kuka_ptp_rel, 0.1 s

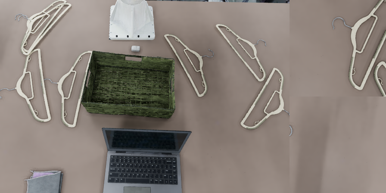R joints 88 -106 106 -93 133 -10, 357 -828 207, -8 -3 -100, 17 -99 2, 88. L joints -87 -80 -105 -90 -132 12, 424 803 233, 1 6 -100, -30 -95 -6, 88. Camera 855 -11 824, -42 7 -91, 5 100 5

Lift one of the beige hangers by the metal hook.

L: PTP_REL {A1 1.30, A2 -0.75, A3 0.90, A4 -1.00, A5 0.01, A6 -5.63}
L: GRIP(86.2)
